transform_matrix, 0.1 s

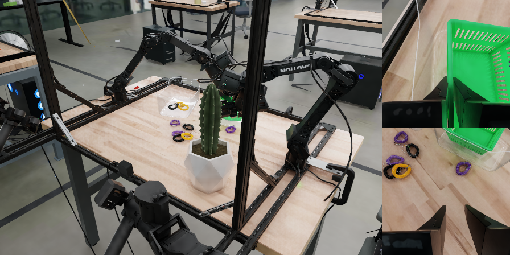R -22 -220 155, 35 45 -82, 80 -60 1, 24. L 235 -48 77, 19 -53 -83, -93 -36 2, 4. Camera -941 -711 695, 69 53 -50, 61 -80 0
right matrix: 0.484 0.803 0.348 -0.022 0.664 -0.596 0.452 -0.220 0.570 0.012 -0.821 0.155; gripper: 0.024
left matrix: 0.308 -0.932 0.189 0.235 -0.769 -0.361 -0.527 -0.048 0.560 0.017 -0.828 0.077; gripper: 0.004

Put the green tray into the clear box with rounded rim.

right matrix: 0.484 0.802 0.350 -0.022 0.663 -0.597 0.452 -0.220 0.571 0.013 -0.821 0.155
left matrix: 0.311 -0.932 0.188 0.235 -0.769 -0.363 -0.527 -0.048 0.559 0.020 -0.829 0.069; gripper: 0.000
